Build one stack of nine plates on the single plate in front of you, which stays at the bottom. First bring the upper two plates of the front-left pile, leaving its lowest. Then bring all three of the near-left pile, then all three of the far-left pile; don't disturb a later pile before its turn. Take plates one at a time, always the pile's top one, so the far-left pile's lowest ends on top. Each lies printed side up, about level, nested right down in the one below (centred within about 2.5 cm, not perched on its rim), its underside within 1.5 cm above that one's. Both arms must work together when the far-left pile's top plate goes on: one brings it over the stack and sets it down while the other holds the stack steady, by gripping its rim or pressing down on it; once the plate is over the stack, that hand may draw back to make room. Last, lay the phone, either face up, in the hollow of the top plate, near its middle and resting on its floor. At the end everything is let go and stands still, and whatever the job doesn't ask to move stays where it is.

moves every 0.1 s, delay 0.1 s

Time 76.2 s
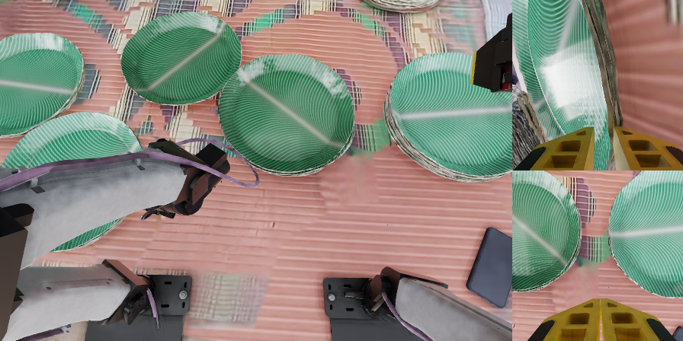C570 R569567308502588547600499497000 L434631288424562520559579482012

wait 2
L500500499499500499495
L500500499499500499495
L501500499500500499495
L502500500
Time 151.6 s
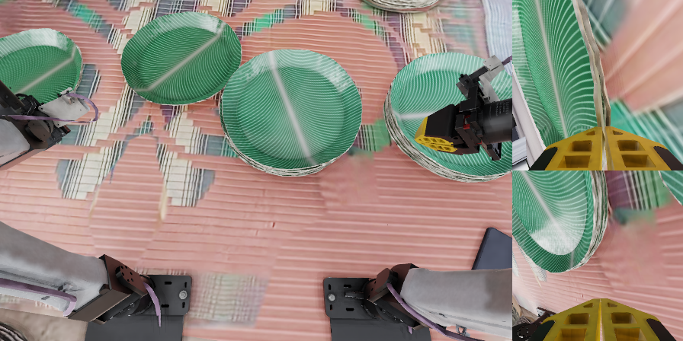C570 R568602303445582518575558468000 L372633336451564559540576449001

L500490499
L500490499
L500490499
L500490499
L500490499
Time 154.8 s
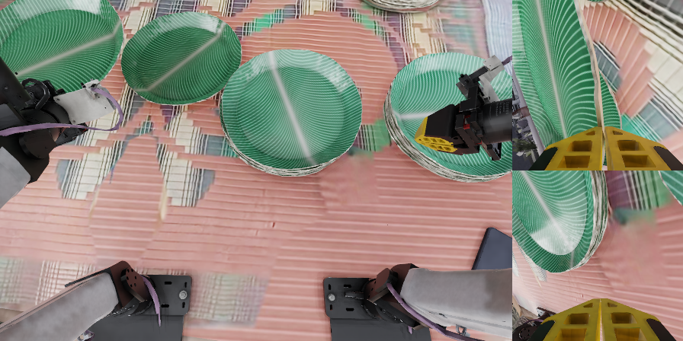C570 R568602303445582518575558468000 L413607326470560574520580443001

L586509473494521498500
L584512471493519498500
L580513470492517499500
L577514470492516500500
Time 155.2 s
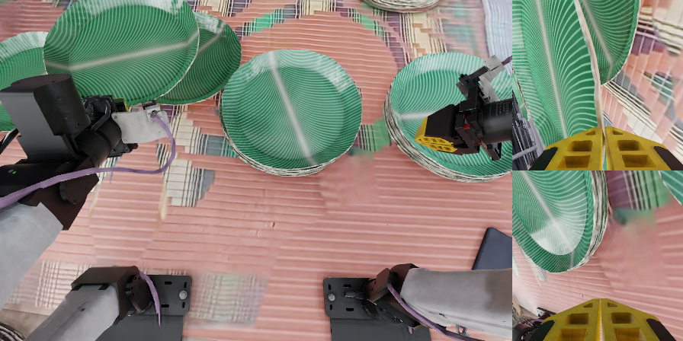C570 R568602303445582518575558468000 L445605320494559580504581441001

L575514470492515500500
L573513471493514501500
L571512472494513502500
L570508476495512502500
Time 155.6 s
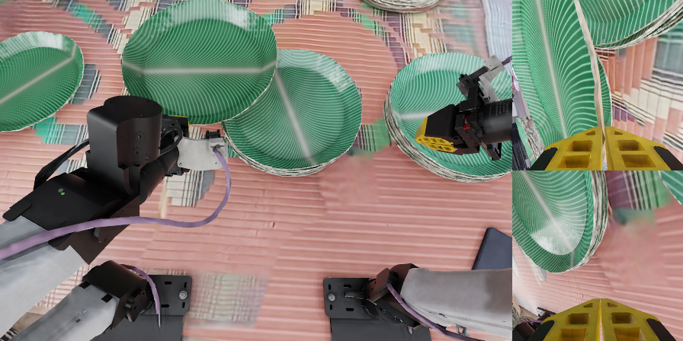C570 R568602303445582518575558468000 L474607309515562577489578439001

L564507482497510502500
L560504487499508500500
L549509491500506500500
L542511495501505499500
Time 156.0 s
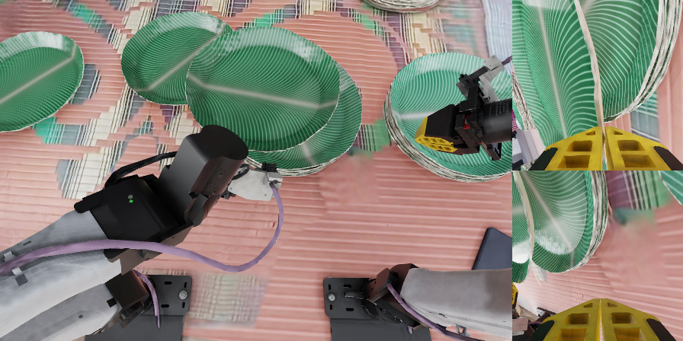C570 R568602303445582518575558468000 L496612301526566570476575438001

L531510499502503498500
L525507502502502498500
L516502504502500498500
L509501504
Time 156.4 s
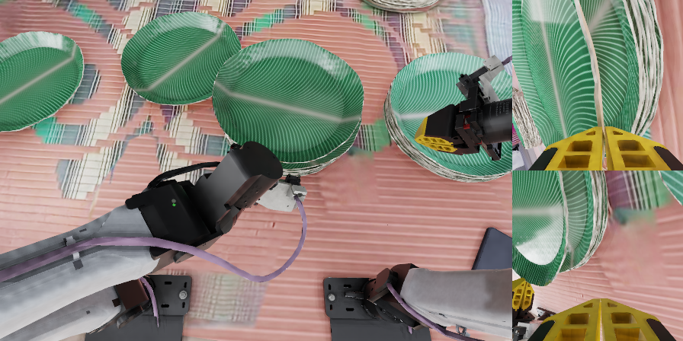C570 R568602303445582518575558468000 L504615300529566569474575439001

L505499504
L503499504
L502500503
L502501503
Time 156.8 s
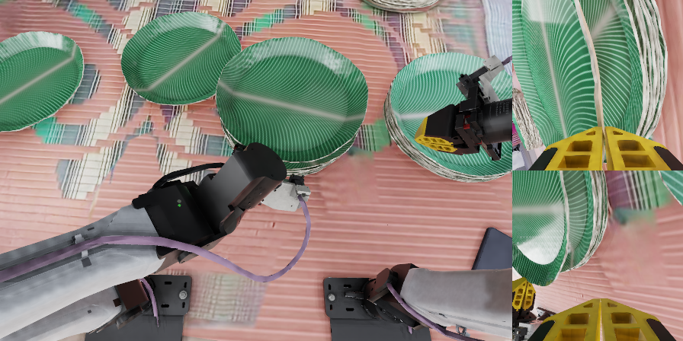C570 R568602303445582518575558468000 L504615300529565570475576440001

L502500502
L502499502
L501498501
hold
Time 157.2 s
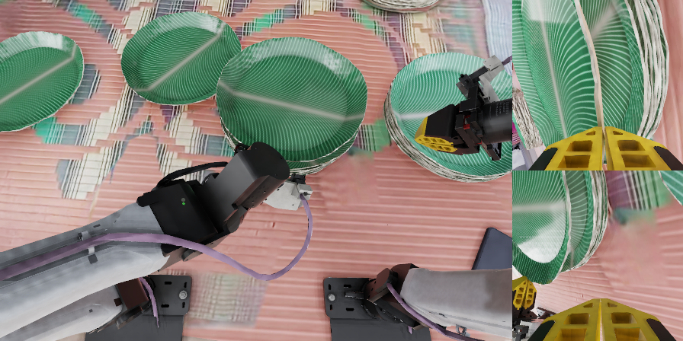C570 R568602303445582518575558468000 L505615301529565570475576440001

hold
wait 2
L500509500
L500517499501501500500
L500524499
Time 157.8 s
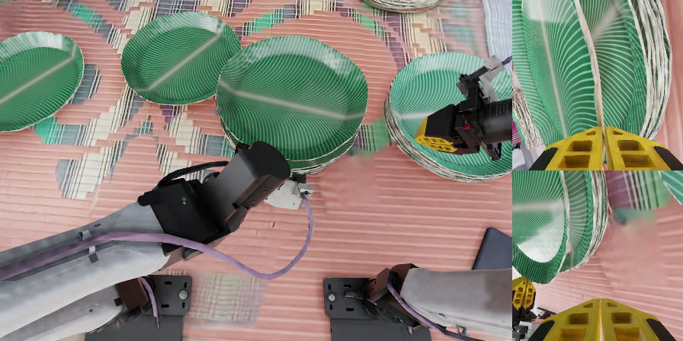C570 R568602303445582518575558468000 L506616301529564571476577440001

L497530497
L497527498
L498520498
L498512499
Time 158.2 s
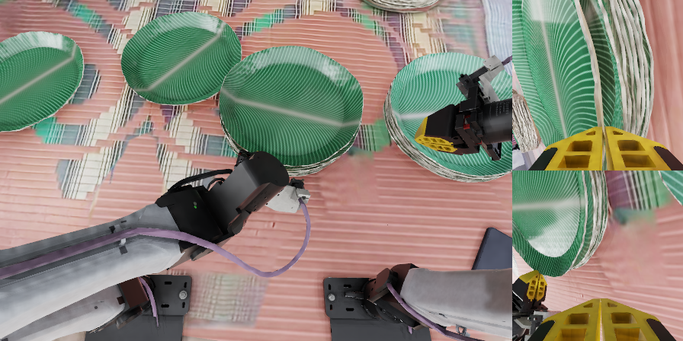C570 R568602303445582518575558468000 L505623301529565571476576440001

L497508498
L496508497500501501511
L495508497500501502511
L494509496499501502508
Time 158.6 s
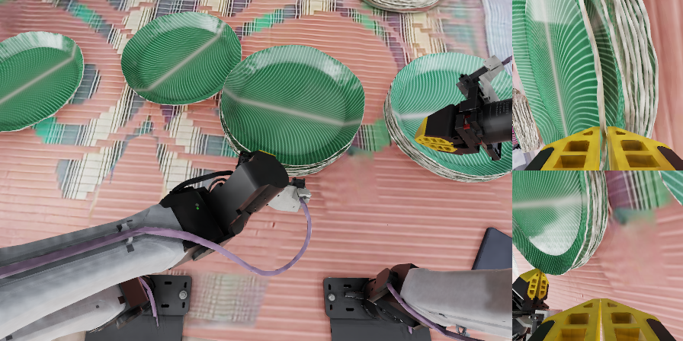C570 R568602303445582518575558468000 L506622302531563572478578442012

L493511496499501503500
L494509496499501503500
L497505497
L495499489
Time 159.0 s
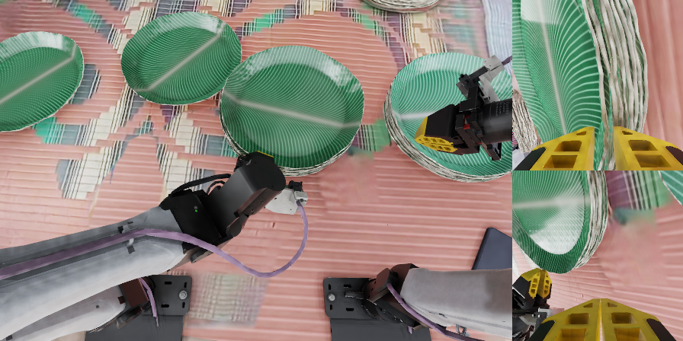C570 R568602303445582518575558468000 L505625301530564571476577441012

L491495480
L480481476499498500500
L470469478499494500500
L446474493499487501500
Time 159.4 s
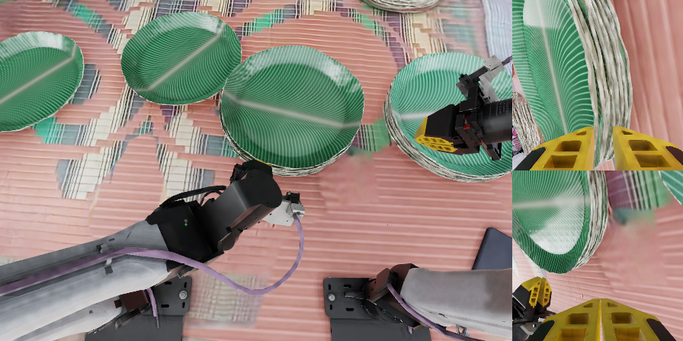C570 R568602303445582518575558468000 L502619294532562572476579443012

L425487505497481503500
L410503515496476505500
L406513516494476506500
L412516514494480506500
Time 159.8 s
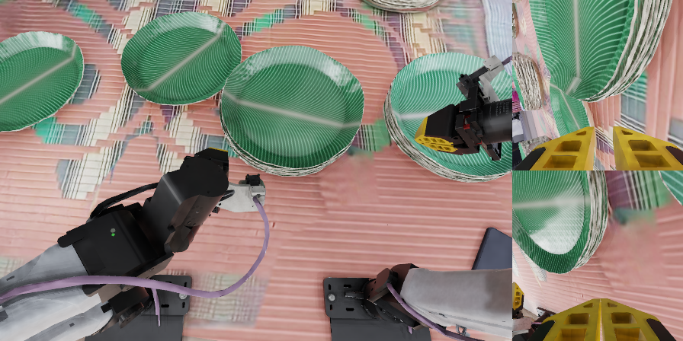C570 R568602303445582518575558468000 L477613300513560579493580441012

L417513515494482504500
L422511515495484503500
L426509517496486502500
L430506519498488500500
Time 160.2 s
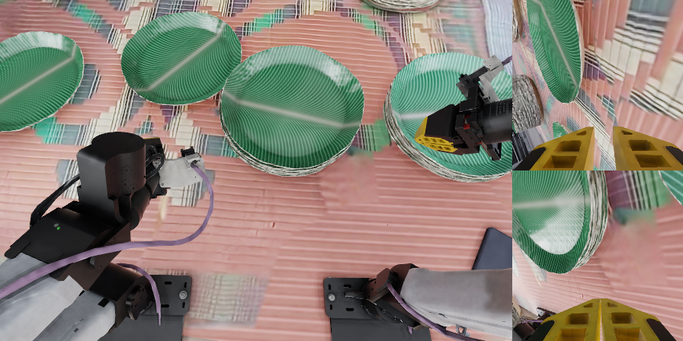C570 R568602303445582518575558468000 L441617307484564575510577437012

L432504523500489499500
L432500527502489499500
L431492532505488500500
L428483538508487501500
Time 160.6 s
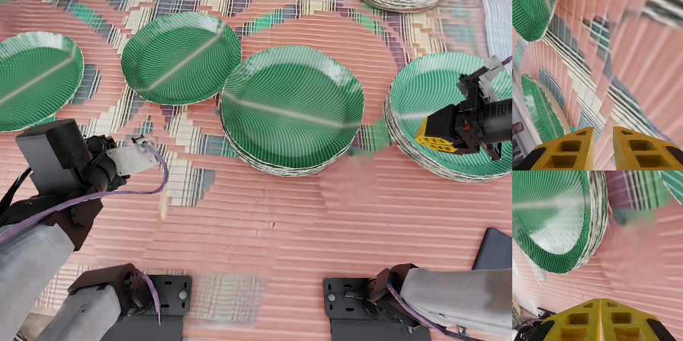C570 R568602303445582518575558468000 L419624310471570565524571434012

L424478541510486502500
L424482539509485503500
L425488536508485503500
L435498533507487503500
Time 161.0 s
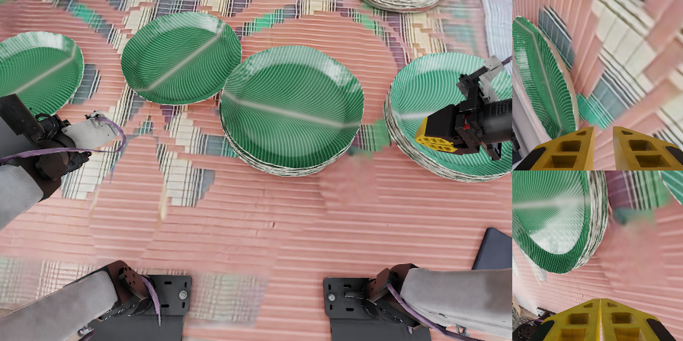C570 R568602303445582518575558468000 L394624320457568560535573442012

L440506531506488502500
L457515528506493502500
L469520525505496501500
L478513523506498501500
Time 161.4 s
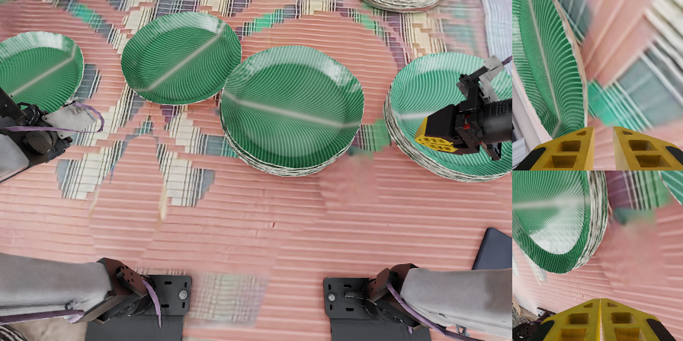C570 R568602303445582518575558468000 L379634327452568556539574445012

L480505524506498502500
L483493520507499502500
L487489514506499502500
L492490508504499500500
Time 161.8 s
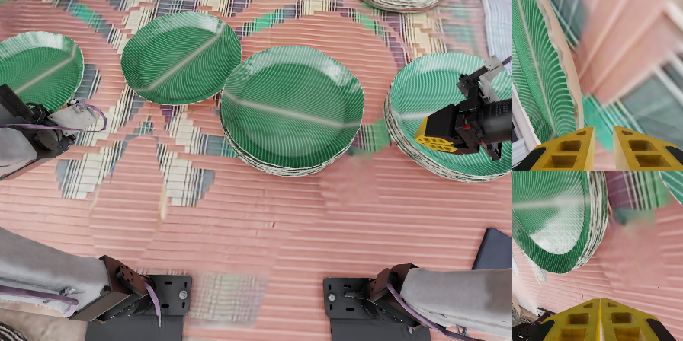C570 R568602303445582518575558468000 L376635332450565557538576447012

L494493506503499500500
L494494505
L495495505
L495496504
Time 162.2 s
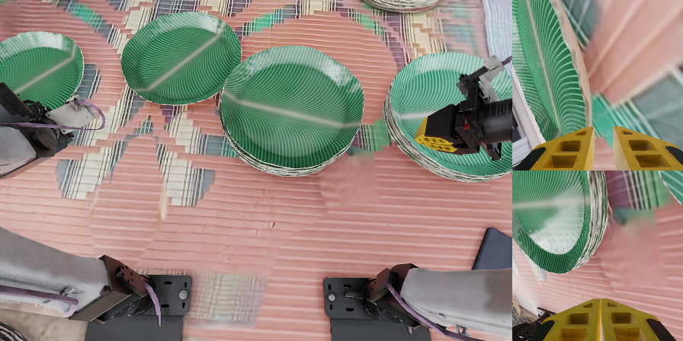C570 R568602303445582518575558468000 L375634333450564558538577448012

L497499502
hold
L501502500
L502501501
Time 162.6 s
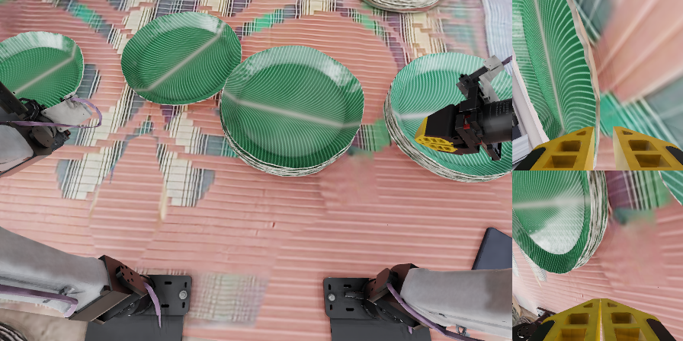C570 R568602303445582518575558468000 L374633333449563558538577449012

hold
hold
L499502502
L498503504
L496504506
